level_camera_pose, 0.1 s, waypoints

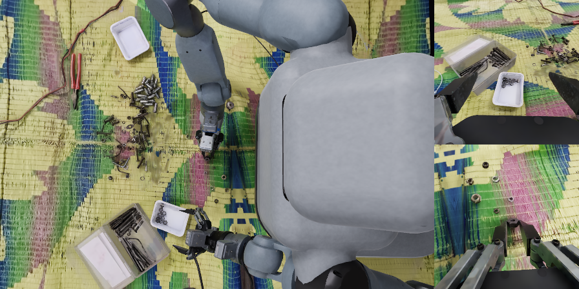R -31 1334 30, -9 75 -65, -99 0 14, 20. L -118 1135 -182, -79 59 14, 18 1 98, 101. Camera 1358, 0 100 6, 100 0 0
R492833257491575435401500514020 L471784204421559514518501598101

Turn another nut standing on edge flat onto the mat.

R491835259489570429401500515014
